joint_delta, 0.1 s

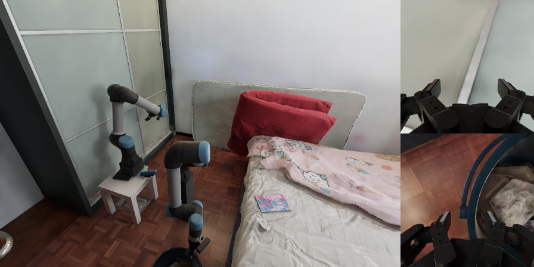R joints -340 -43 123 -174 -93 -49, -419 -535 282, -7 3 -100, -94 34 8, 53. L joints -198 -79 117 -114 -36 49, 532 426 629, 11 82 -56, -94 -9 -32, 85. Camera -994 -804 1485, 81 32 -49, 37 -93 0

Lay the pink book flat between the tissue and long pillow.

R524360530606497524511 L500500500500500500501
